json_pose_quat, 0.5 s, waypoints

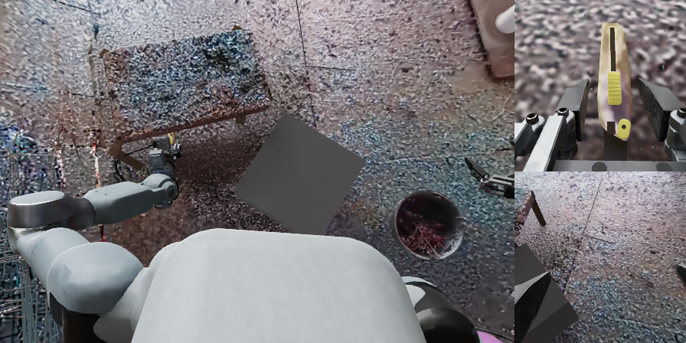R 307 -449 537, 76 31 -58, 39 -92 2, 101. L 423 355 10, 71 13 -69, 19 -98 1, 42. Camera 109 14 1202, 18 1 -98, 7 -100 0
{"right": {"position": [0.307, -0.449, 0.537], "rotation": [0.083, -0.869, -0.183, -0.453], "gripper": 0.101}, "left": {"position": [0.423, 0.355, 0.010], "rotation": [0.034, -0.915, -0.088, -0.391], "gripper": 0.042}}

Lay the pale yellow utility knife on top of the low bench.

{"left": {"position": [0.426, 0.357, 0.010], "rotation": [0.040, -0.917, -0.090, -0.385], "gripper": 0.032}}
